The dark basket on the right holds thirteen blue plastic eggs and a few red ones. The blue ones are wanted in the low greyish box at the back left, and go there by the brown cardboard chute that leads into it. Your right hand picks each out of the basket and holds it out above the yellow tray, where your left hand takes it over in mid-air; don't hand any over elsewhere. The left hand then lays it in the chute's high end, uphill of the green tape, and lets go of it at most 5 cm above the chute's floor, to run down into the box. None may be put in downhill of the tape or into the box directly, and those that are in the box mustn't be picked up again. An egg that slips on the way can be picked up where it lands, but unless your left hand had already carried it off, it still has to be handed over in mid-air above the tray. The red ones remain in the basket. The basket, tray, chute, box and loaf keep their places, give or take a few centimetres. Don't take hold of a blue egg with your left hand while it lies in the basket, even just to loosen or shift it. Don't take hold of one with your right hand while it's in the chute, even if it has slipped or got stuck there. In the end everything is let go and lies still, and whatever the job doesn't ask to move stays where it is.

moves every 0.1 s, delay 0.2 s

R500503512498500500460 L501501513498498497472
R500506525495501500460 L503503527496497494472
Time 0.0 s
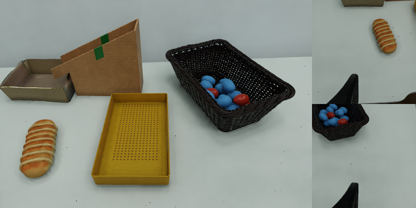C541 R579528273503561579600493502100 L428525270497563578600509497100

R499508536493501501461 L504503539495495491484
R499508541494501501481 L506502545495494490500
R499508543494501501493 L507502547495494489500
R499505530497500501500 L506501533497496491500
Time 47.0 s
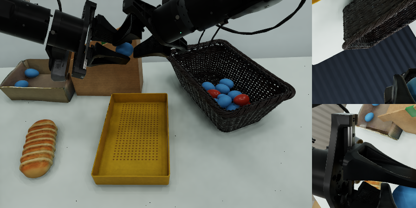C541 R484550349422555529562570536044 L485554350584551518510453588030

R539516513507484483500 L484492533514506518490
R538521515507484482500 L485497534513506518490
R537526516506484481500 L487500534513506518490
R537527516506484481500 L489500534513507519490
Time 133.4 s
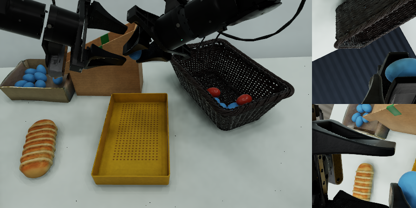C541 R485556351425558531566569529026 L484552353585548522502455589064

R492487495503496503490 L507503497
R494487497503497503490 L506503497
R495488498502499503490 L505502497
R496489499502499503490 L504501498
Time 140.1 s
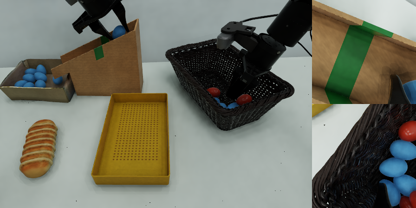C541 R543584356466594509554511584050 L475562390532589533585458532036

R500500501 L500498502
hold
hold
hold
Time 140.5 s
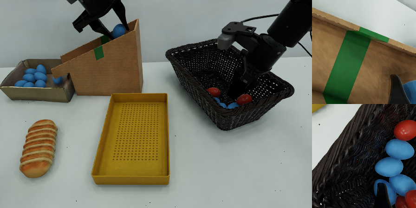C541 R543584357466594510554510584050 L475562391532588534585457531036

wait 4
R496508500497499499500 L500501499500500500514
R493516501494498498500 L500501499500500500514
R490522499491497497500 L499491496499500500512
R488525495489496497500 L498481494
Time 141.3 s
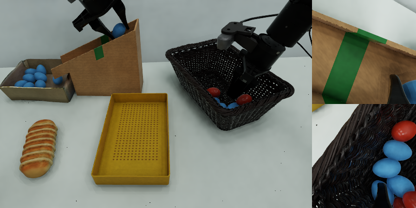C541 R544586358467594510554510583050 L475561392532588535585457531042

R488523493491497498500 L497471485496497495500
R491520494494498499500 L497467479494496492500
R493516495497499500500 L497470477493494490500
R495509496 L497482483494495492500
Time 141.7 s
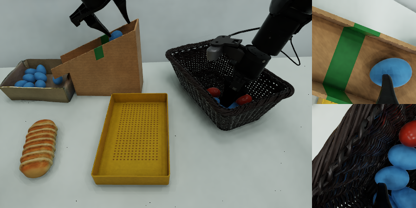C541 R541594358470595501553515583050 L475556389533588534585457531049

R495507498 L497490484494496493500
R494507499 L498493484494496494500
R494507499 L499493484495496494500
R494506499 L499492487496496494500
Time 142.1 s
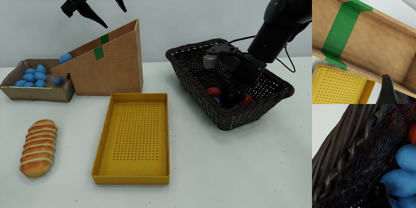C541 R540597357470596499553517583050 L474550384538587531580452537049

R495504500 L499492490497496494500
R495504500 L498493492497497495500
R495504500 L498494492497497495500
R494504500 L498494492497497496500
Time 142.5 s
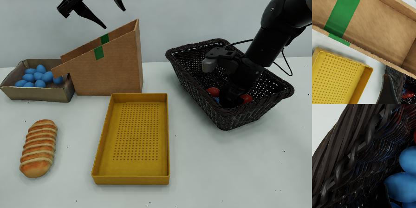C541 R540599357471596498552517583050 L475548380541587529577451540049

R494504500 L498494492497496496500
R494502500 L498495495498497496500
R495501500 L498497497499497497500
R495500499 L498498499499498498500
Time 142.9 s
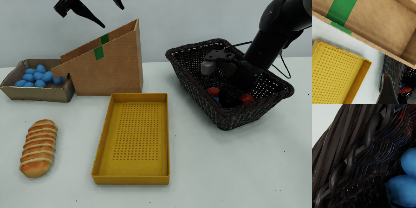C541 R540601357471596498552517583050 L474546377543586527575449543049

R495500499
R495500499 L499498500
R495500499 L499498500
R496500499
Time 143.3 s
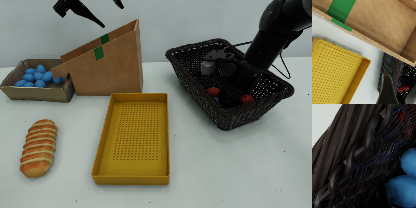C541 R539601357471596498553517583050 L474546376543586527574449543049

R497500498
hold
hold
hold
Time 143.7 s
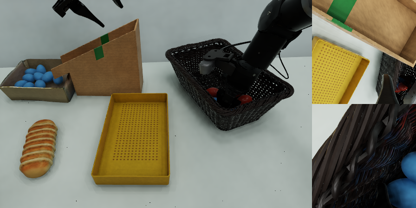C541 R538601357470595499552517584050 L474546377544586527573448545049

hold
hold
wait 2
R500501499500500499492 L501502494497498496516
R500501499500500499492 L502503489494495491516
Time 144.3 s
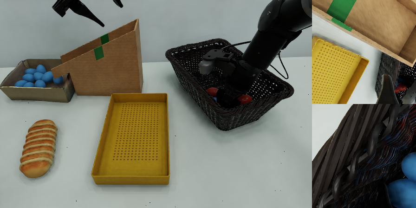C541 R538601357470595499552517584050 L474545377544585528573448545049

R501501500500500500485 L503504485492494488508
R501500501500500500485 L503504486492493487500
R504492501500500500485 L503504487492493487500
R506484501500500500485 L502503487492493487500
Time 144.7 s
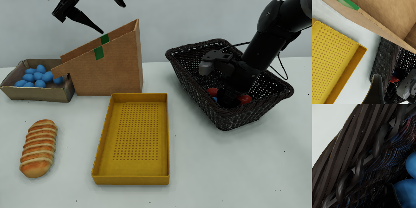C541 R538601357470595499552517584036 L475546372551583523565446552064

R509471501500501500492 L502503488493493488500
R512459501500502501492 L503503488493493488500
R512463502500502501492 L503503492496495492500
R502462501499506506490 L502503493496496492500
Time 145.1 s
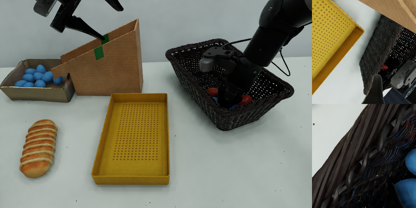C541 R538598356470595499552517584034 L475547367559578520554443562064

R491462499498509510490 L502503492496496492500
R485463498498510512490 L502503492496496492500
R476464499498512513490 L502504492495495492500
R470466498497513514490 L502504492495495492500
